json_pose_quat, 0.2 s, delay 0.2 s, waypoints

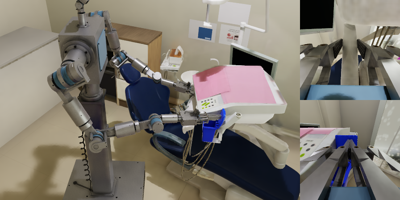R 723 -193 1172, 97 22 -10, 22 -98 0, 0. L 722 309 997, 96 -19 -18, -19 -98 0, 41. Base. Camera 410 -1507 2172, -4 82 -56, 100 4 0
{"right": {"position": [0.723, -0.193, 1.172], "rotation": [0.075, -0.736, -0.079, -0.668], "gripper": 0.000}, "left": {"position": [0.722, 0.309, 0.997], "rotation": [0.063, 0.765, -0.075, 0.637], "gripper": 0.041}, "base": [0.000, 0.000, 0.000]}

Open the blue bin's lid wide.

{"right": {"position": [0.723, -0.193, 1.171], "rotation": [0.076, -0.733, -0.084, -0.671]}, "left": {"position": [0.720, 0.310, 0.996], "rotation": [0.060, 0.765, -0.073, 0.637], "gripper": 0.056}}
